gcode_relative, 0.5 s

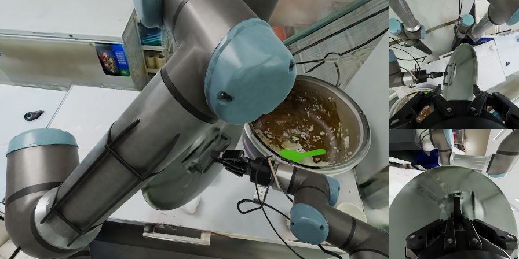R 424 4 344, 14 98 -17, -7 18 98, 21. L 430 30 572, 4 17 -99, 21 96 17, 87. Camera 78 -34 989, 54 16 -83, 29 -96 0

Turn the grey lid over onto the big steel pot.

T1 G91 G1 X-2.3 Y-11.0 Z16.7 A-5.8 B15.2 C-13.0 S0.0
T2 G91 G1 X0.0 Y0.0 Z0.0 A-0.1 B-0.1 C0.0 S87.6
